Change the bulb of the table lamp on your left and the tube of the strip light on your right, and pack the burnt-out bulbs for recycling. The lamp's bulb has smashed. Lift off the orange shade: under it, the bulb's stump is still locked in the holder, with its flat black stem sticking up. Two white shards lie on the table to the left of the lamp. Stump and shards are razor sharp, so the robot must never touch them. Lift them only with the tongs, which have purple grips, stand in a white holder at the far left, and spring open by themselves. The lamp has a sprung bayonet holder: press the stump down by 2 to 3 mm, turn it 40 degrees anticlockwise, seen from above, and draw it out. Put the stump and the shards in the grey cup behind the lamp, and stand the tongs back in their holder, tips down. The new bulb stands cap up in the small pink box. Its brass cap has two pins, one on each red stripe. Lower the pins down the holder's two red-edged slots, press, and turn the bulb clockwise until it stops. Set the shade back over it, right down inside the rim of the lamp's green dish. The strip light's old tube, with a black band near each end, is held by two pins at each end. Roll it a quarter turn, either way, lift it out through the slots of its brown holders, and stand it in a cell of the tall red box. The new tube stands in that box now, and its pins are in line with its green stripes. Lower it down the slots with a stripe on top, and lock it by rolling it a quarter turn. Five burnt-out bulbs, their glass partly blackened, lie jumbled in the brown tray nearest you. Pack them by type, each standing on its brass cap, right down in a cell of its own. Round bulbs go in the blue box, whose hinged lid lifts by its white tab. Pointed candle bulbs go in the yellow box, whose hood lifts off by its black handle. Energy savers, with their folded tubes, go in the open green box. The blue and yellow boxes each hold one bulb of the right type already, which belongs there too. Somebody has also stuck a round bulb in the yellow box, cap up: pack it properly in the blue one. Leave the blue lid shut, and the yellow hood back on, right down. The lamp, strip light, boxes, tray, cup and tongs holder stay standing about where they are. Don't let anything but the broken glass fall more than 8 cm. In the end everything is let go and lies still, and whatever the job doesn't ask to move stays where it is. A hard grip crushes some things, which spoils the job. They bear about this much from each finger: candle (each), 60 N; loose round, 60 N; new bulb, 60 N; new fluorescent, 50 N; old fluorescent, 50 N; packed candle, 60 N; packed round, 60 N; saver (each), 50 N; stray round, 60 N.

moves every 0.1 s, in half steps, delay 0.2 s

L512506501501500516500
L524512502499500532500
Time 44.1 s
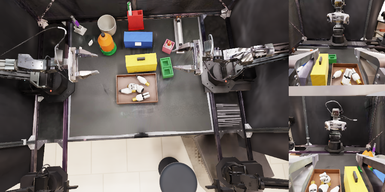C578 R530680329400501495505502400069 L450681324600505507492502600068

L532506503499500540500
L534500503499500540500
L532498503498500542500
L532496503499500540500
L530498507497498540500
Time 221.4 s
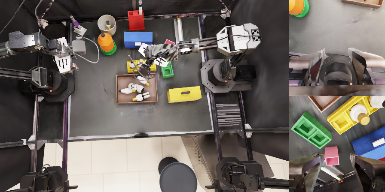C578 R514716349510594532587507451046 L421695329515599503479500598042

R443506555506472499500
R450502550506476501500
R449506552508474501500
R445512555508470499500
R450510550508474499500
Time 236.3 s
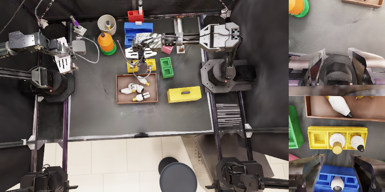C578 R496725348501600504599499512045 L421695329515599503479500598042

R500514500498502500500
R500526502
R500530502
R500528504
R500524504
R502520504
R502518504
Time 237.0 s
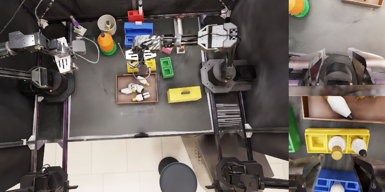C578 R495731348501600503599499511045 L421695329515599503479500598042

R502514504
R502514504
R502514504
R502510504
R502506504
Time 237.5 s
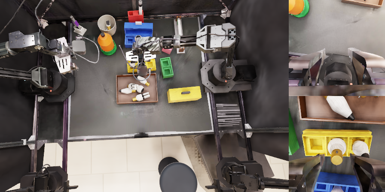C578 R496734348501600503599499511045 L421695329515599503479500598042

R499500506
R500500504
R500500504500500500460
R500498504500500500460
R500498504500500500470
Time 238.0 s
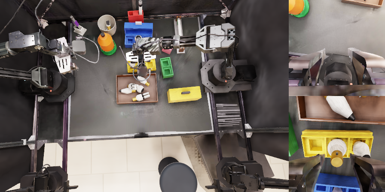C578 R496735348501600503599499511037 L421695329515599503479500598042

R500498504500500500480
R500498504500500500480
R500498504500500500480
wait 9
R492476501502500504490 L519498510499500484500
R488452503501500508490 L536496519497500466500
R488436499501500508490 L546494530498498456500
R490422495499500508490 L547494536500494454500
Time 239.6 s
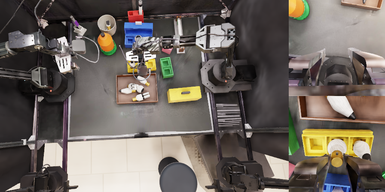C578 R496734348502600504599498511021 L423694330521598503480501598042

R493416491495502510490 L547494538500496454500
R493416485493504511490 L547494538500496454500
R495436492485510517490 L547492540498494454500
R498452496478518520490 L547492538498494454500
R498460504474524524490 L547498540496494453508
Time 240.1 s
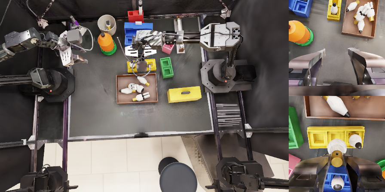C578 R495721348498600500600502508021 L434693339556583504480509598042

R499466506470526525490 L549500542496494455508
R498466504470526527490 L549500542494494455509
R498464502470526527490 L549498540494494453505
R496464502470526527490 L547494542494492453508
R496466500470526527490 L545492542494492453505
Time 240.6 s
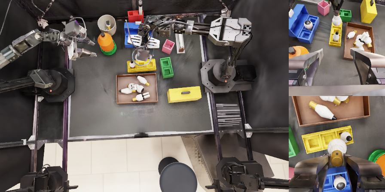C578 R494714352478596482597519486021 L445692348581559505483515597053

R496466502470526527490 L545494542494492453507
R496466502470526527490 L544494544492492451500
R496466500470526527490 L542494544490492451500
R496468502468528527490 L540492544490492451500
R496466504468528527490 L541492542492494453500
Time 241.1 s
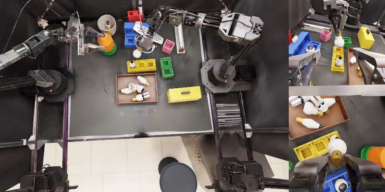C578 R494709355456584469587532463021 L455690357596527507487519597062

R494466503468528527490 L541490542492494451500
R496468504468528527490 L537486541494494453500
R496468504468528525490 L537482537498496456500
R496468504468528525490 L534480529499498464500
R495468506468528525490 L534480519501498470500
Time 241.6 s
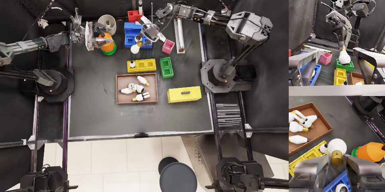C578 R493703359434566463571537440021 L464690367599496511490525596062

R495468506468528525490 L534480503502500480500
R497466508466528525490 L535482489503504488500
R497468510466528525490 L523482488505504492500
R497470510466528525490 L511482491505502494500
R497470510466528525490 L503482494
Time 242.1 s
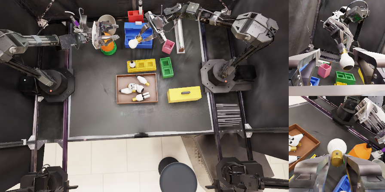C578 R492697362417543466550533420021 L471689368598485511494527596062

R497470510466528525490 L500484496
R499470510466528525490 L501484494504502496500
R499474510468528523490 L501484494504502496500
R501482506477520516490 L501484494
R500484504479516512490 L500486496
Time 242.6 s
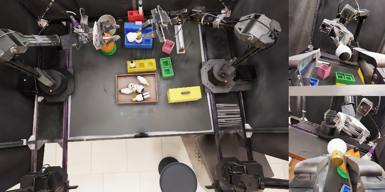C578 R492691366405519477527521406021 L471689368598484511494526596062

R500486500479514512490 L500488496
R500484498479514514490 L500492500
R501488494483510513490
R499494494479512514490
R495500492473516516490
